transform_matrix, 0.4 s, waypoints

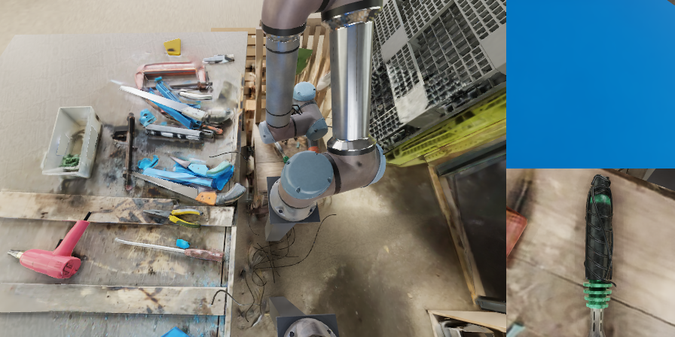R -57 -537 -120, 0 0 -100, 91 42 0, 49. L 366 592 467, 84 3 -54, -3 100 1, 87. Camera 143 4 760, -2 -42 -91, -100 4 1
right matrix: -0.424 0.906 0.000 -0.057 0.906 0.424 0.002 -0.537 0.001 0.001 -1.000 -0.120; gripper: 0.049
left matrix: -0.537 -0.030 0.843 0.366 -0.005 0.999 0.032 0.592 -0.844 0.013 -0.536 0.467; gripper: 0.087

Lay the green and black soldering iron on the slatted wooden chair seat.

done
